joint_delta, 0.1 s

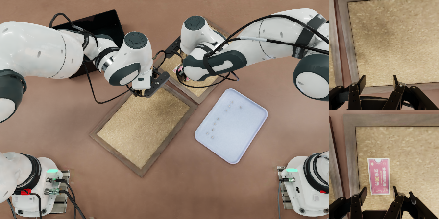R joints 38 37 6 -107 -6 143 0, 445 -85 23, -1 -1 -100, 75 -66 0, 63. L joints -48 21 -2 -127 3 148 81, 355 109 65, -1 1 -100, -73 68 1, 65. Camera -91 12 1038, 34 1 -94, 0 -100 -1

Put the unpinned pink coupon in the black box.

R501500498515499495513499 L500500500500500500500501
